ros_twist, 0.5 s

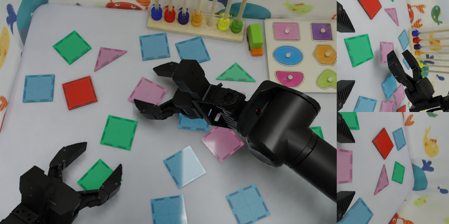R 476 129 46, 33 78 -53, 92 -38 1, 88. L 295 198 60, 76 -37 -53, -44 -90 0, 87. Camera 159 41 752, 34 4 -94, 10 -99 0

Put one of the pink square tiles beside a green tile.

right_twist: {linear: {x: -0.001, y: 0.002, z: -0.002}, angular: {x: 0.00, y: 0.00, z: -0.01}}
right_gripper: {position: 0.088}
left_twist: {linear: {x: 0.000, y: 0.000, z: 0.000}, angular: {x: 0.00, y: 0.00, z: 0.00}}
left_gripper: {position: 0.088}
